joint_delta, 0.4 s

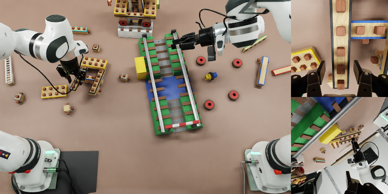R joints 9 13 17 -129 95 125 76, 466 -101 220, 0 93 -37, -81 21 54, 50. L joints -20 6 -2 -144 -3 133 -10, 349 375 71, -30 6 -95, -18 -98 0, 55. Camera -93 19 1035, 35 1 -94, 0 -100 -1

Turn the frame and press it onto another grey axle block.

R500500500500500500500501 L501520499510494504505501
